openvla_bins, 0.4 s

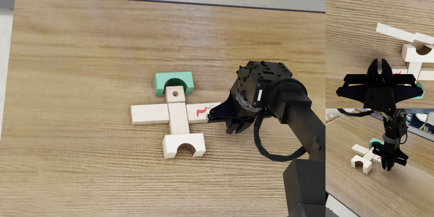R 109 24 783, -15 40 91, -98 8 -19, 8. Camera 738, 15 -40 -90

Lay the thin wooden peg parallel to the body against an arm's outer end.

124 129 136 128 130 131 0
